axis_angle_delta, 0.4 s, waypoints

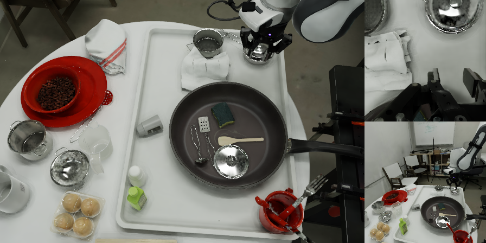R 417 -268 118, 2 -3 -100, -100 7 -2, 38. Camera 557 303 785, 6 -45 -89, -99 -13 -1

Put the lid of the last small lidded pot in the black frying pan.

position: -1.7 -9.7 -1.7; rotation: 0.55 0.25 -0.80 3.6; gripper: 3.8
